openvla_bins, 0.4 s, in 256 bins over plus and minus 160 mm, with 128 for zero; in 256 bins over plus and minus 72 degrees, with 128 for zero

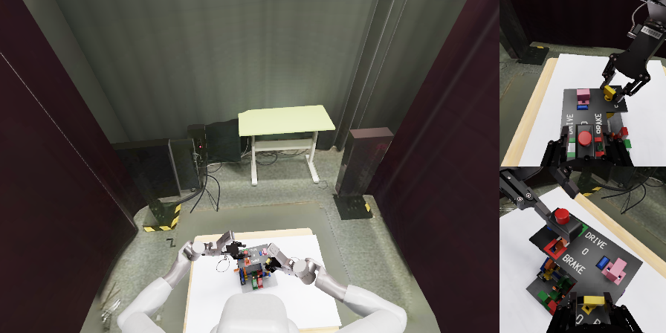R 95 499 1165, -55 19 81, 61 -58 55, 34. L -27 434 1153, 86 20 47, 22 69 -69, 42. Camera 1386, -3 -71 -71

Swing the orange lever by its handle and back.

128 128 128 128 128 128 0 129 146 148 128 128 128 154
